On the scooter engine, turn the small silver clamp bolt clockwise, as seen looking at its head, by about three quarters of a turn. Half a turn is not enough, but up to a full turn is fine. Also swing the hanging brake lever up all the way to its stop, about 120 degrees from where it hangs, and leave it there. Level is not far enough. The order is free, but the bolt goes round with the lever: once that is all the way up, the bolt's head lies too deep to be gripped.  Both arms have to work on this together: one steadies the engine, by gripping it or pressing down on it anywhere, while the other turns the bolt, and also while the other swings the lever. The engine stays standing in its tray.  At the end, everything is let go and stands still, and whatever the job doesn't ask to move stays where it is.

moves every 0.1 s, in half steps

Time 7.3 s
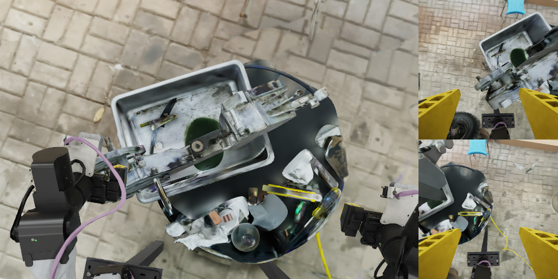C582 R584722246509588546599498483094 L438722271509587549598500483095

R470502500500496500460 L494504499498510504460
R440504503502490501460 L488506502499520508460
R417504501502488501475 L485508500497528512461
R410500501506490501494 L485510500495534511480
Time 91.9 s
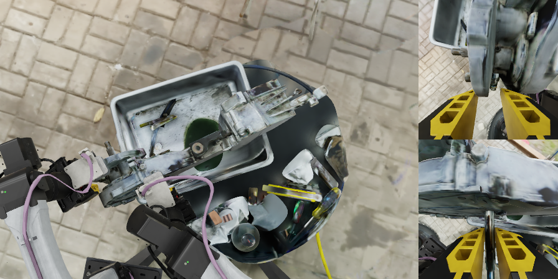C582 R471747256476581553589497545016 L430745264537591516551495414035

R499514502495502502490 L509498480494502498500
R499514502495502502490 L511498481493502497500
R498516499495502502490 L511500481493502497500
R499514502495504502490 L509500480491500496500
R499516502495504502490 L508500482491500496500
R499514502495502502490 L508500482491500496500
R499514502495502502490 L508500482491500496500
R499514502495502502490 L508500482491500496500
R499516502495502502490 L508500482491500496500
R499514502495504502490 L510500482491500496500
R499514502495504502490 L508500482491500496500
R499514502495502502490 L508500482491500496500
R499514502495502502490 L508500482491500496500
R499514502495502502490 L510500482491500496500
R499514502495502502490 L508500482491500496500
R499514502495504502490 L508500482491500496500
R499514502495504502490 L508500482491500496500
R499514502495502502490 L505500489491500496500
R499514502495502502490 L502498494491500496500
R499514502495502502490 L500498500491500496500
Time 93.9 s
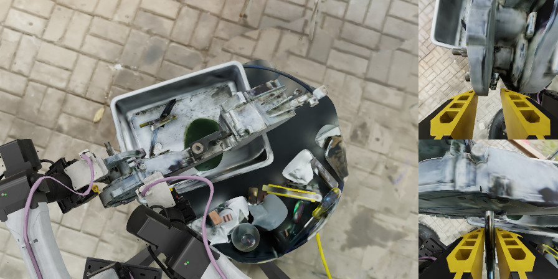C582 R471747256476581553589497545016 L430745264536592517551496414035

R499514502495504502490 L498498504491500496500
R499514502495504502490 L496500509493500495500
R499514502495504502490 L494502515495500496500
R499514502495502502490 L494502515
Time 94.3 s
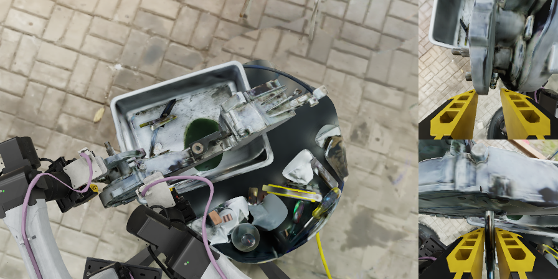C582 R471747256476581553589497545016 L430744264537592514551493414035

R499514502495502502490 L496502515
R499514502495502502490 L496504515
R499514502495504502490 L494504515
R499514502495504502490 L494504515
R499514502495504502490 L494504515
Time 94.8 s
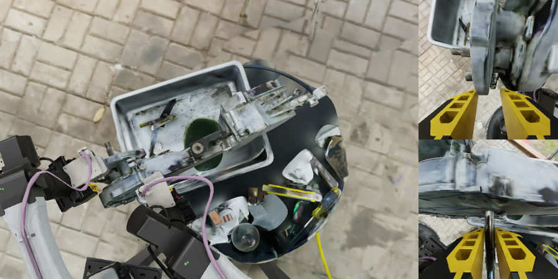C582 R471747256476581553589497545015 L430744264538592513550491414035

R499514502495502502490 L496502515
R499514502495502502490 L496500514
R499514502495502502490 L498498510
R499514502495504502490 L499498508
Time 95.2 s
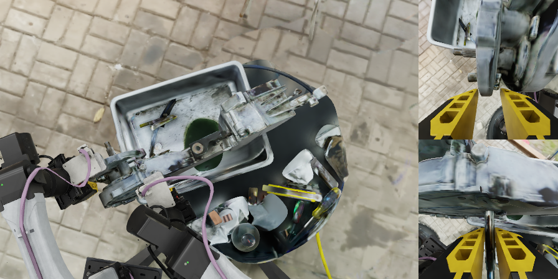C582 R471747256476581553589497545015 L429744265539591512550490414035

R499514502495504502490 L499500508
R499514502495504502490 L499500508
R499514502495502502490 L498500506
R499514502495502502490 L497500507
R499514502495502502490 L497500507
R499514502495504502490 L497500507
R499514502495504502490 L498500506
R499514502495504502490 L498500506
R499514502495504502490 L498500506
R499514502495502502490 L498500506
R499514502495504502490 L498500506
R499514502495502502490 L498500506
R499514502495504502490 L498500506
R499514502495504502490 L498500506
R499514502495504502490 L498500506
R499514502495502502490 L498500506
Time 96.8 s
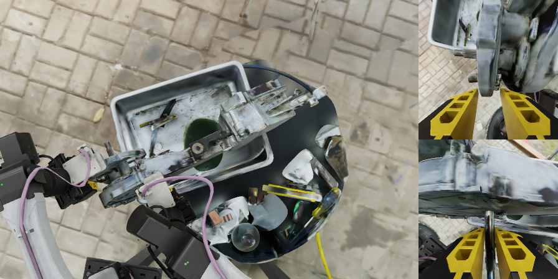C582 R471747256476581553589497545015 L429744265539591512550490414035

R499514502495502502490 L498500504504500502483
R499514502495504502490 L499500502503500503483
R499514502495504502490 L489512519509502508490
R499514502495504502490 L480520531513502514491
R499514502495504502490 L474528541516504518490
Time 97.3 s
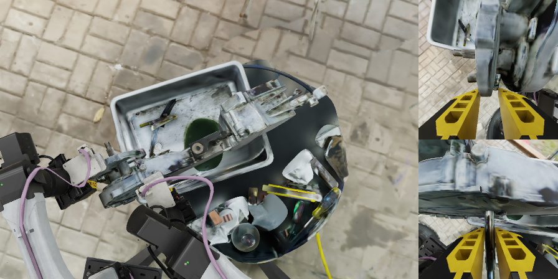C582 R471747256476581553589497545015 L430744265539591512549490414028

R499514502495504502490 L473528538514502517490
R499514502495504502490 L469532537517504520490
R499514502495502502490 L465536535519504526490
R499514502495502502490 L462534543525504528490
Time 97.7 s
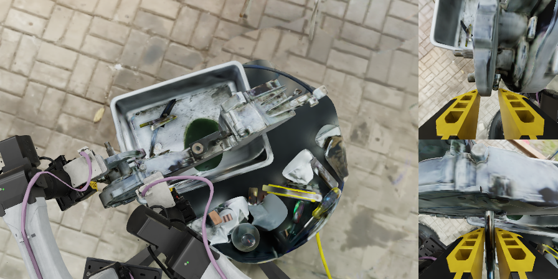C582 R471747256476581553589497545016 L430744265538591516550495413028

R499514502495504502490 L460530548527506529490
R499514502495504502490 L459528554527508529490
R499514502495504502490 L457526560529508530490
R499514502495504502490 L455524564530510532490
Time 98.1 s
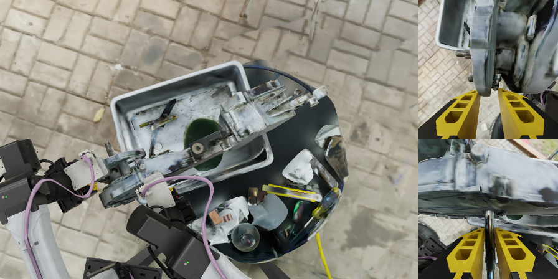C582 R471747256476581553589497545015 L430744265536591520550500413028

R499514502495504502490 L455524564533510534490
R499514502495502502490 L455522564535510535490
R499514502495504502490 L457522560535510535490
R499514502495504502490 L458524558533510536490
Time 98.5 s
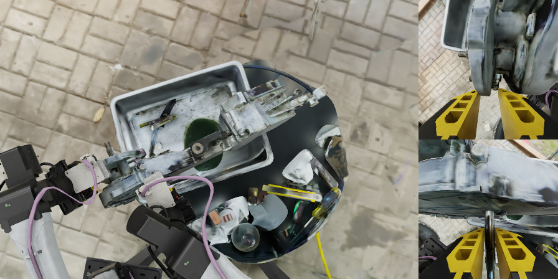C582 R471747256476581553589497545016 L429744265533591526550506414028

R499514502495504502490 L458524558529510534490
R499514502495502502490 L458524558525510533490
R499514502495502502490 L458524558522510531490
R499514502495504502490 L458526558522510531490
R499514502495504502490 L458524558522510531490
R499514502495504502490 L459524556522510531490
R499514502495502502490 L459524556522510531490
R499514502495502502490 L458524558522510531490
R499514502495504502490 L457526554520510530505
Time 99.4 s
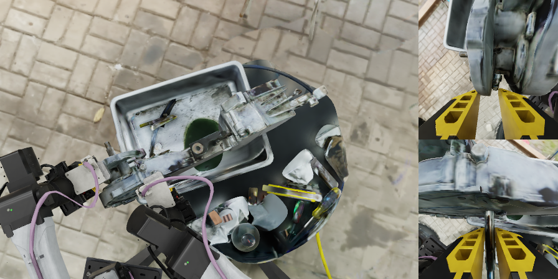C582 R471747256476581553589497545016 L429744265532590528550509414029

R499514502495504502490 L456528551518508529500
R499514502495504502490 L458528552518508529500
R499514502495502502490 L458528552518508529500
R499514502495502502490 L458528552518508529500
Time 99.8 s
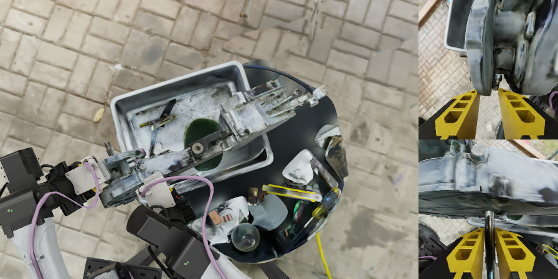C582 R471747256476581553589497545016 L429744265532590529550510414029

R499514502495502502490 L458528552518508529500
R499514502495504502490 L458528552516508529500
R499514502495504502490 L458528552516508529500
R499514502495504502490 L458528552516508529500
R499514502495502502490 L458528552516508529500
R499514502495502502490 L458528552516508529500
R499514502495502502490 L458528552516508529500
R499514502495504502490 L467524540508508521514
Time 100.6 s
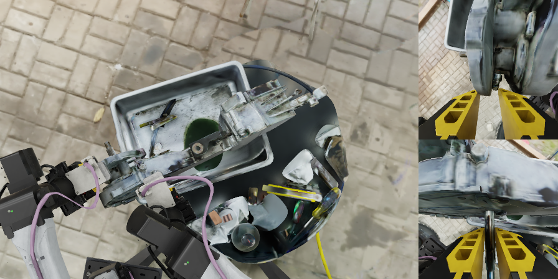C582 R471747256476581553589497545016 L429744265531591529549511414031

R499514502495504502490 L473520532504508515506
R499514502495502502490 L479516524499504508500
R499514502493502501490 L488504512497502503500
R499514502495502502490 L491496511499500502500
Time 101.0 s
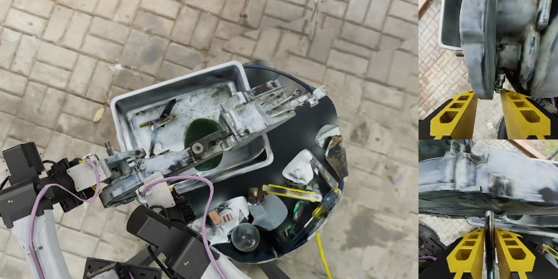C582 R471747256476581553589497545016 L429747266532592524547506412035

R499514502495502502490 L495492507498500499500
R497514501493502501490 L499490502498500499500
R499514502495504502490 L504488502497500497500
R497514501495502502490 L504492502
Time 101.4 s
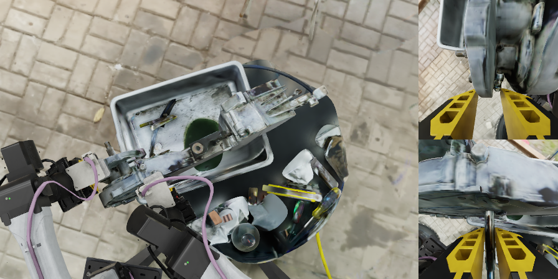C582 R471747256476581553589497545016 L429745266533592522547504412035

R499514502495502502490 L502496501491496492500
R499514502495502502490 L499500502485492489500
R499514502495504502490 L498500504482492490500
R499514502493502501490 L497502501484494491500
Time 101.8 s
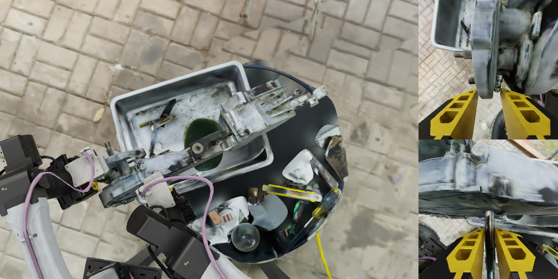C582 R471747256476581553589497545016 L430745266537592515548495412035

R499514502495502502490 L498500499492494494500
R499514502495502502490 L498500499497496497500
R497514501495502502490
R499514502495502502490 L495500502
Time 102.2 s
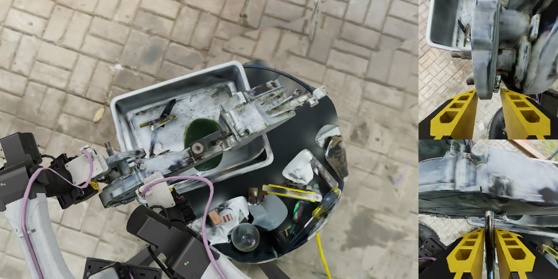C582 R471747256476581553589497545016 L430745265539591512548491413035

R499514502495504502490 L494500504
R499514502495502502490 L497500503
R499514502495502502490 L498500504
R499514502495502502490 L498500504
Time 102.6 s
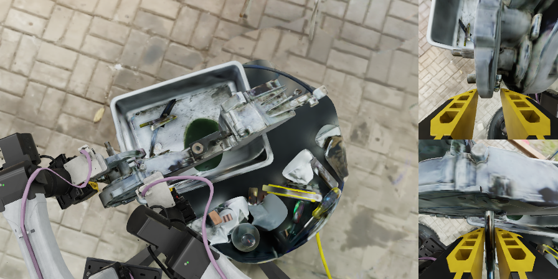C582 R471747256476581553589497545015 L430745265539591513549491413035

R497514501495502502490
R497514501495502502490
R499514502495504502490
R499514502495504502490
R499514502495504502490
R499514502495502502490
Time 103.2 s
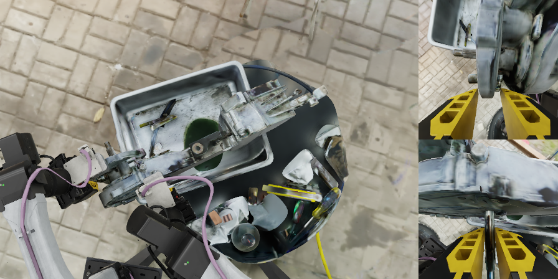C582 R471747256476581553589497545015 L429745266539591513549492413035

R499514502495502502490
R499514502495502502490
R499514502495504502490 L500500500500500500493
R499514502493504501490 L500498500501500503493
R499514502495504502490 L492508514506502507487
R499514502495502502490 L485516526511502511489
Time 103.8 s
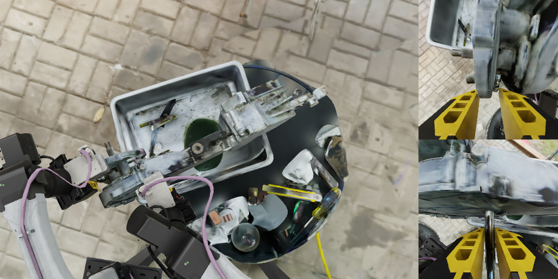C582 R471747256476581553589497545015 L430745265539591512549490414030

R499514502495502502490 L480522531512502514493
R499514502493502501490 L475526537514504517493
R499514502495504502490 L475526537514504517493
R499514502495504502490 L472530536517504520490
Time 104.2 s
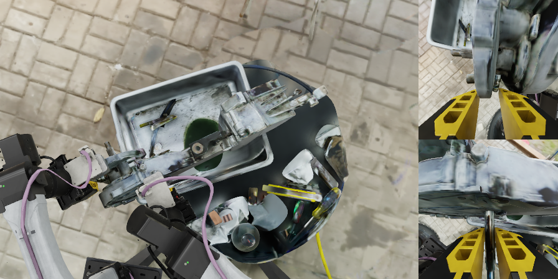C582 R471747256476581553589497545016 L430745265539591513549492413030

R499514502495502502490 L467536536518504525490
R499514502495502502490 L467536536516504524490
R499514502495502502490 L463532541519506526490
R499514502495502502490 L461528546523506527490
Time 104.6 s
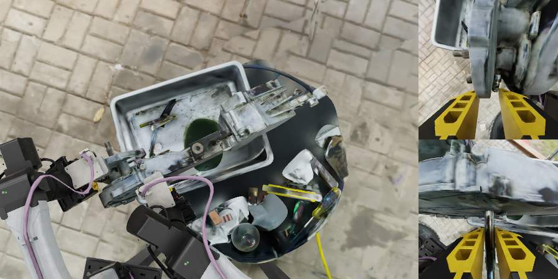C582 R470747256476581553589497545016 L430745265537591518549497413029

R499516502493504501490 L461526551527506529490
R499514502495504502490 L462526549527506529490
R499514502493502501490 L462526547526506531490
R499514502495502502490 L461526546522504529490
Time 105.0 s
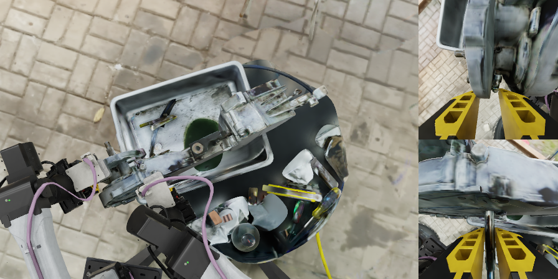C582 R470747256476581553589497545016 L430746265535591523549503413029

R499514502495502502490 L461526546519504528490
R498514499493502501490 L461526544517504527490
R499514502493502501490 L461524544515504526490
R499514502493502501490 L461526544515504526490
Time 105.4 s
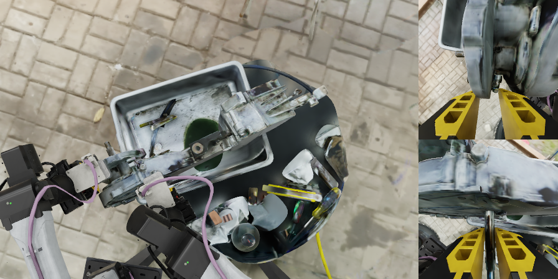C582 R470747256476581553589497545016 L430746265534591524549505413029

R498514499495502502490 L461524544515504526490
R498514499495502502490 L461524544515504526490
R498514499493502501490 L461524544513504525490
R499514502493504501490 L461526544513504525490
R499514502493504501490 L457532540509504525507
R499514502493502501490 L454538537505504528500
R499514502495502502490 L451542533501504529500
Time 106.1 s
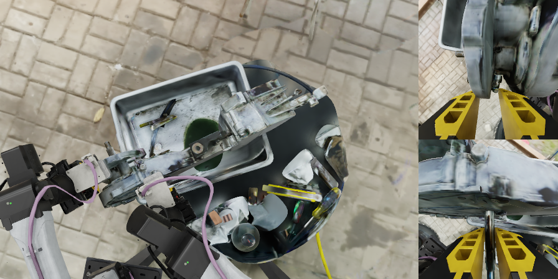C582 R470747256476581553589497545016 L430746265534591524549505413029

R499514502495502502490 L448546530498504530500
R498514499493502501490 L444550528496504531500
R500514500493502501490 L445550531494504530500
R500514500493502501490 L445552533494504530500
R500514500493502501490 L446550534494504528500
R498514499493502501490 L444550535494504528500
R498514499493502501490 L446550535494504528500
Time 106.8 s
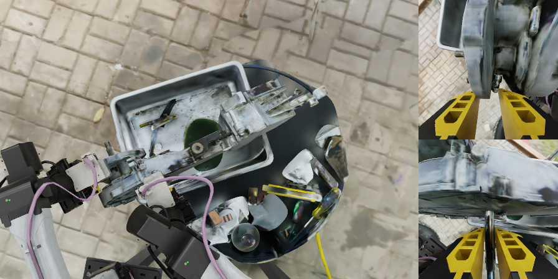C582 R470747256476581553589497545016 L430746265535591522548503413029

R498514499493502501490 L446550535496504529500
R500514500493502501490 L446550535498504530500
R500514500494502499490 L446550535500504530500
R500514500494502499490 L446550535500504530500
R500514500493502501490 L446550535500504530500
R499514502493502501490 L446550535500502530500
R500514500493502501490 L446550535500502530500
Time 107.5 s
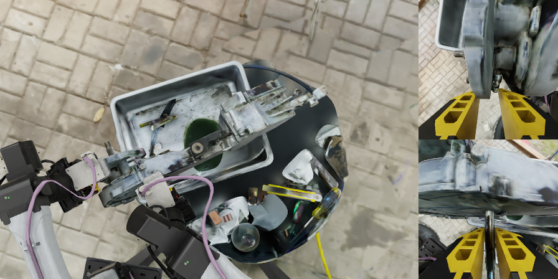C582 R470747256476581553589497545016 L429746265535591521548502412029

R500514500494502499490 L460534527499500523514
R498514499494502499490 L475520518496500514506
R498514499496502500490 L493500506498498504500
R498514499 L517472490501496492495
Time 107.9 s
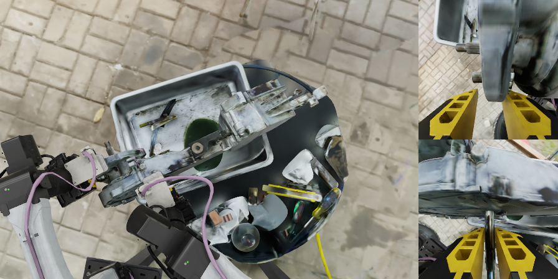C582 R470747256476581553589497545016 L427749268532593519548502413036

R499514502 L520472485490496487500
R500514500494502499490 L520476485483498484500
R502514501494502499490 L519486486483498484500
R500514500494502499490 L519498486487500486500
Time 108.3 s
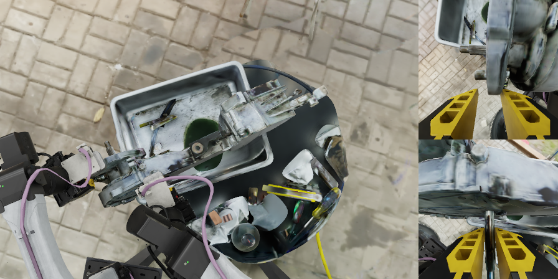C582 R470747256476581553589497545016 L427746267534593516550496413035

R500514500 L519498486491500490500
R498514499 L518496488495500491500
R497512501 L518496488495500491500
R497514501 L518496488495500491500
R497512501 L517496490495500491500
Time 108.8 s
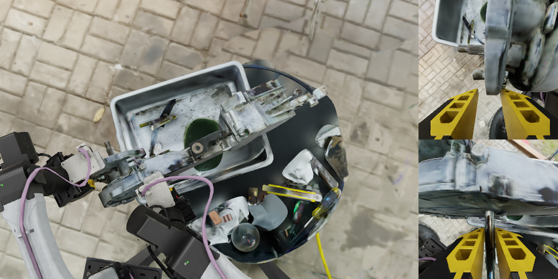C582 R470747256476581553589497545016 L427746267535592515550494414035

R497512501 L515496491497500492500
R497514501 L511498494498500495500
R497512501 L511498496
R496512500 L510498498
